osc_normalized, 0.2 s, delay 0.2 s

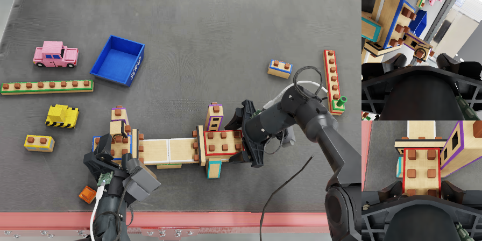R 331 -172 70, 1 48 -88, 100 2 2, 63. L 285 101 152, 96 2 -27, 23 49 84, 53. Camera -6 -4 840, 46 -5 -88, -4 -100 3

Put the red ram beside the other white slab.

[0.004, 0.009, 0.013, 0.007, 0.000, 0.004, 0.46, 0.000, 0.000, 0.000, 0.000, 0.000, 0.000, -0.26]
